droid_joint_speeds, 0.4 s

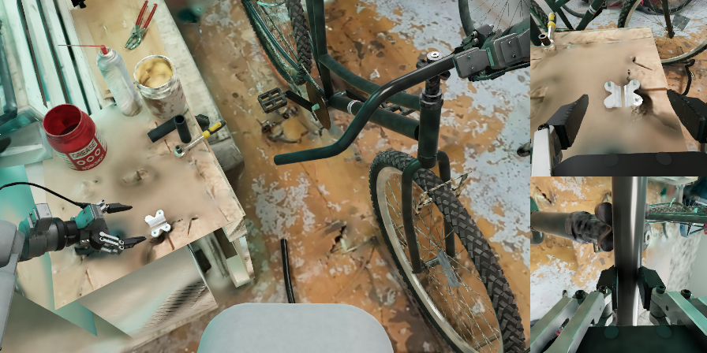R joints -109 -40 75 75 25 12 -51, 675 -309 348, 56 23 -80, 70 38 60, 22. L joints 69 -27 -32 -83 -31 4 68, 444 361 65, 39 -69 -61, -87 -49 0, 82. Camera 9 -3 1113, 47 6 -88, 3 -100 -5

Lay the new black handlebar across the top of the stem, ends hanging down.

[0.00, 0.00, 0.00, 0.00, 0.00, 0.00, 0.00, 1.00, 0.00, 0.01, 0.01, 0.00, 0.00, 0.00, 0.00, 0.19]
